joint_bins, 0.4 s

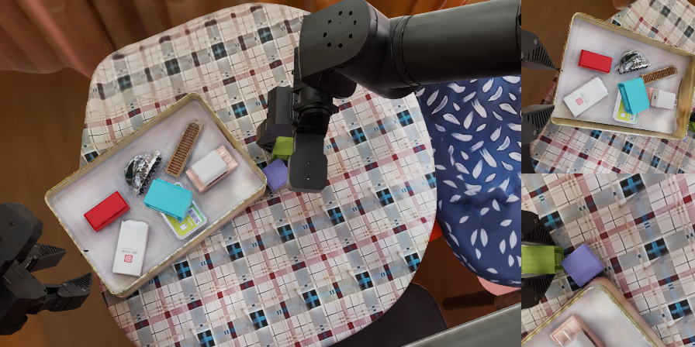R joints -69 -22 118 -66 16 -11 44, 422 -82 22, 3 8 -100, 38 92 9, 32. L joints -47 81 -80 -121 47 41 -16, 320 269 136, 17 -30 -94, -87 -50 0, 44. Camera 155 52 970, 24 -8 -97, -34 -94 0

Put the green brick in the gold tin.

110 111 118 89 115 151 148 0 128 128 128 128 128 128 128 104
